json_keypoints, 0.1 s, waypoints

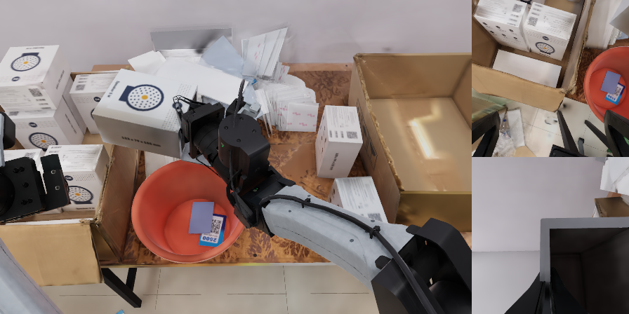R 411 146 327, 81 59 8, 3 10 -99, 5. L 211 342 339, 48 17 -86, 34 -94 0, 98. Camera -9 51 720, 60 -1 -80, -1 -100 0
{"right": {"points": [314.5, 75.8, 316.9, 410.8, 145.0, 339.3, 411.5, 147.5, 314.6]}, "left": {"points": [153.8, 322.0, 442.6, 231.0, 286.7, 339.2, 191.4, 398.0, 339.1]}}

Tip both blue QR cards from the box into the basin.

{"right": {"points": [327.4, 41.6, 343.0, 421.5, 114.6, 325.1, 420.2, 108.8, 306.0]}, "left": {"points": [154.0, 321.5, 442.3, 231.3, 286.9, 338.8, 191.1, 398.0, 339.1]}}
